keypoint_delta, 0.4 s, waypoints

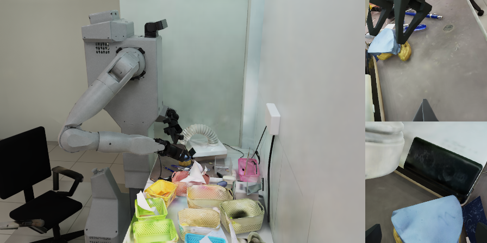R 0 830 1714, 58 55 60, 72 1 -70, 78. L -57 806 1883, 3 42 -91, -91 38 15, 0. Camera 883, 0 34 94, 100 0 0

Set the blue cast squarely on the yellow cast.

R504503505521503478480502517 L500500500500500500500500500
